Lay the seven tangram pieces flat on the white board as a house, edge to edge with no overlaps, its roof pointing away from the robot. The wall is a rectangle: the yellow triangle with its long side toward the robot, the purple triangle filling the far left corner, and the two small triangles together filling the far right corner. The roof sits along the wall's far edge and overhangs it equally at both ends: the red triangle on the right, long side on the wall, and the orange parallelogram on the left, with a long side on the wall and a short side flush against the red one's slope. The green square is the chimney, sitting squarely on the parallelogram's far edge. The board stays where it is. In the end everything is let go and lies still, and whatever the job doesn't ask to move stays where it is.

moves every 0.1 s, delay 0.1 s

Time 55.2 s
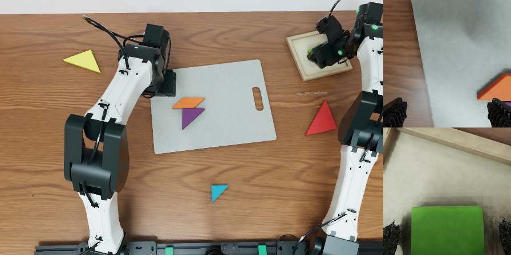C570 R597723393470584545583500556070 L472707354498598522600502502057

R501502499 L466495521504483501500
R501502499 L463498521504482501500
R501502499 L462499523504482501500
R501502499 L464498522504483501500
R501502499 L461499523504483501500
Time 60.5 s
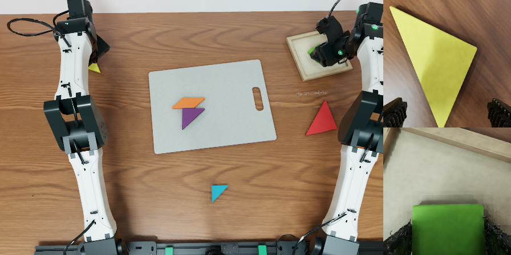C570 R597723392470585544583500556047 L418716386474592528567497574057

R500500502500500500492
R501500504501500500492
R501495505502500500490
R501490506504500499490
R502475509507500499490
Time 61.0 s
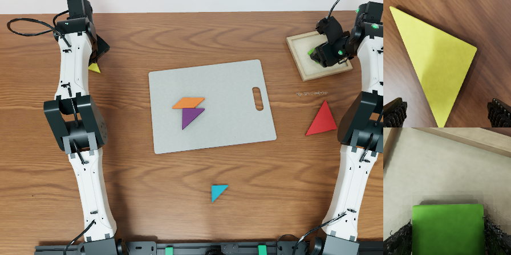C570 R597723392471586542583501556047 L418716386474592528567497574057

R502462509508500498490
R502443511512500497490
R503424513515500496490
R502425512515500497490
R491430510513501498490
R481440506511503499490
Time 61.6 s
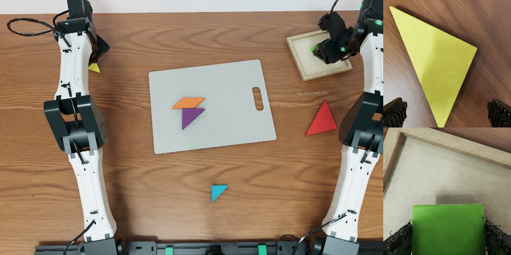C570 R598715392474585545584496555047 L418716386474592528567497574057

R468449501507505500490
R459453497505506501490
R464453498506507501490
R466453498506509501490
R467453498506510501490
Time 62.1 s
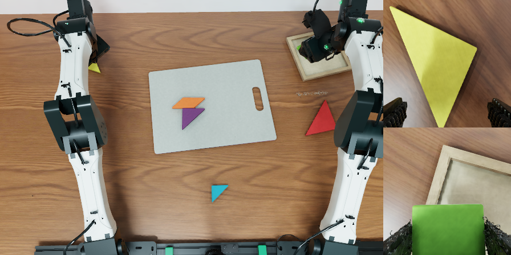C570 R582711388477587543586498551047 L418716386474592528567497574057

R465454497506511502490
R462455497507510502490
R461456496508510502490
R461456496508511502490
R475458500508509502490
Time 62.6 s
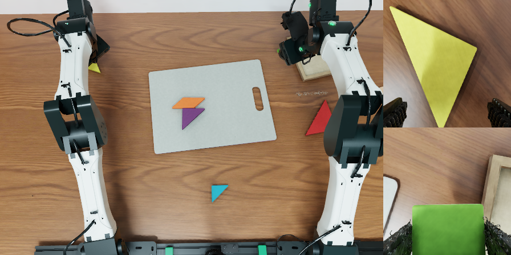C570 R566709383483589542591498542047 L418716386474592528567497574057

R475459500508509503490
R471461499509509503490
R466461497509510503490
R472460500509507503490
R470460500509507503490
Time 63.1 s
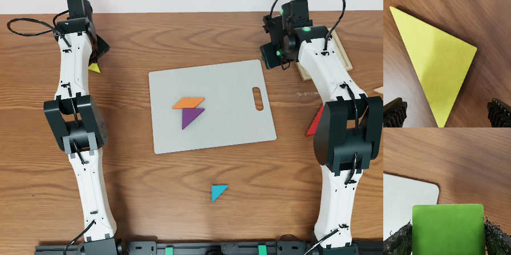C570 R554708380486590542594498535047 L418716386474592528567497574057

R470462499510509504490
R466463496510510504490
R473463499510508504490
R471463499510507505490
R469463499510508505490
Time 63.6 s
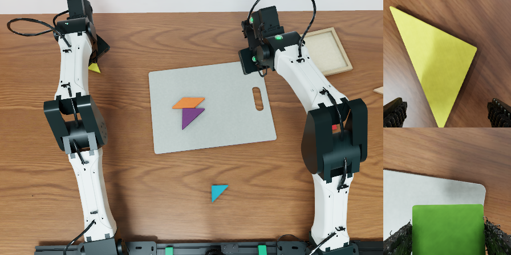C570 R539708375489589543596498528047 L418716386474592528567497574057

R464464497510510505490
R472464500511508505490
R470465500511508506490
R469466499511509506490
R465466498511510507490
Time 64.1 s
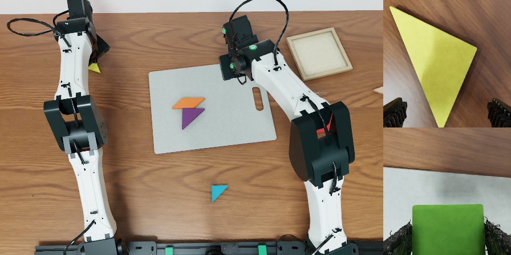C570 R528708372493589546598497521047 L418716386474592528567497574057

R472467500510507506490
R470470499510507507490
R468473500511509508490
R464476499511510508490
R473478498509508507490
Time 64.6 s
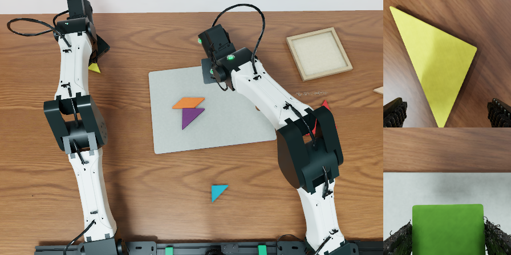C570 R513707368494585552599499513047 L418716386474592528567497574057

R471482498508508507490
R470486499508509507490
R473488501508509507490
R472494502507508507490
R475495504507507506490
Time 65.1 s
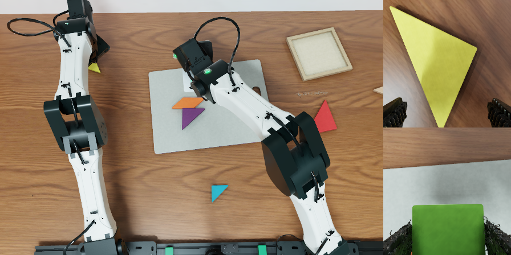C570 R502709362496584555600501506047 L418716386474592528567497574057

R481492508507506506490
R486490510506505505490
R491487512506503505490
R493487513505502505490
R493488512505502504490
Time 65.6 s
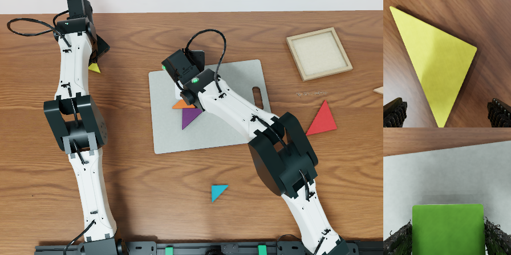C570 R499714361498584554600501502047 L418716386474592528567497574057

R493487512505501504490
R493487512505501504490
R493485512505501504490
R493486512505501504490
R493485512505501505490
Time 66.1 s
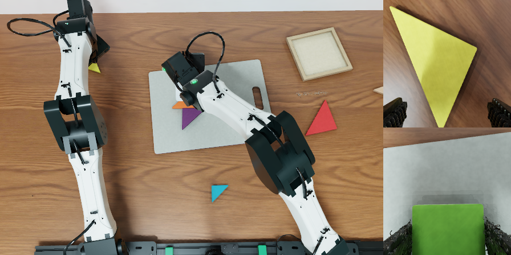C570 R500718361500585553600499501047 L418716386474592528567497574057

R492482512506501505490
R492480512506501505490
R492480512506501505490
R492480512506501505490
R492480512506501505490
R493482511505500504490
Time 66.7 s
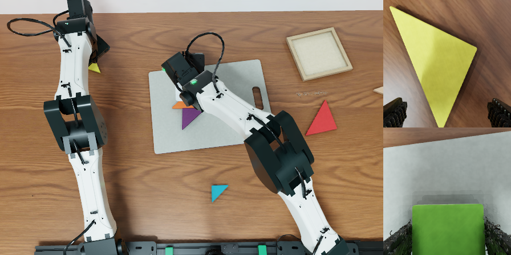C570 R499717362499584554600500501047 L418716386474592528567497574057

R496486507504500503490
R498491504
R500494502
R501494501
R501494501
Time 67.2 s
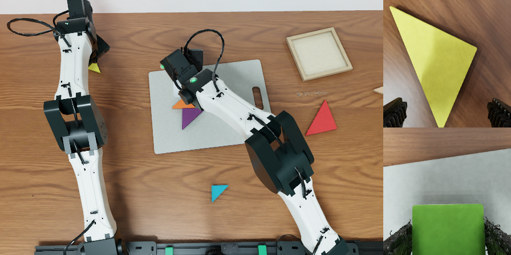C570 R497715364497582557600503501047 L418716386474592528567497574057

R500495501
R500495500
R500495500
R500495500
R500495500
R500495500
R500496500
R500496500
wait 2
R501502499
R501502499
